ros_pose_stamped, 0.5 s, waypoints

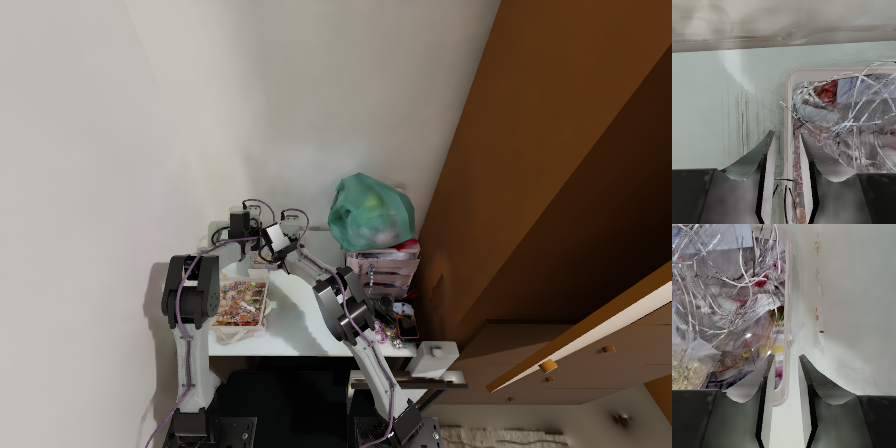R 520 81 57, 78 -2 -62, -3 -100 -1, 19. L 590 218 38, 80 -4 -60, -5 -100 0, 20. Camera -99 -61 866, 69 -1 -73, 0 -100 2
right_pose: {position: {x: 0.5202, y: 0.0809, z: 0.0573}, orientation: {x: 0.901, y: -0.016, z: 0.434, w: 0.002}}
right_gripper: {position: 0.0188}
left_pose: {position: {x: 0.5900, y: 0.2182, z: 0.0385}, orientation: {x: 0.893, y: -0.021, z: 0.449, w: 0.011}}
left_gripper: {position: 0.0196}

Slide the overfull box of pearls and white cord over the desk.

right_pose: {position: {x: 0.5125, y: 0.0813, z: 0.0373}, orientation: {x: 0.903, y: -0.021, z: 0.429, w: 0.014}}
left_pose: {position: {x: 0.5907, y: 0.2181, z: 0.0378}, orientation: {x: 0.893, y: -0.023, z: 0.450, w: 0.012}}
left_gripper: {position: 0.0192}
